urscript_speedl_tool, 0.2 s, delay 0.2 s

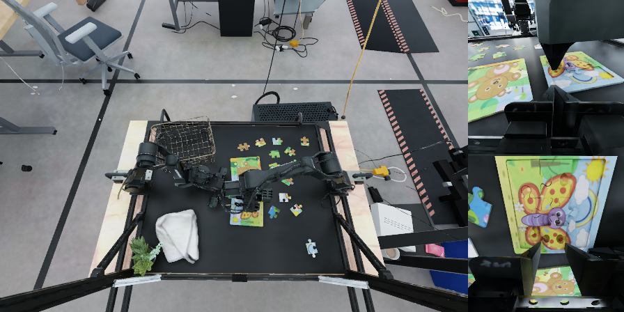R 63 884 201, 0 100 0, -99 0 11, 39. L -12 896 223, 90 36 -25, -27 1 -96, 0. Camera 910, 0 91 42, 100 0 0

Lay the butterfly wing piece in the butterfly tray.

speedl(in_tool([-0.004, 0.000, -0.001, 0.00, 0.00, 0.00]), a=5) # right
rq_move(142) # right
speedl(in_tool([0.000, 0.000, 0.000, 0.00, 0.00, 0.00]), a=5) # left
rq_move(255) # left
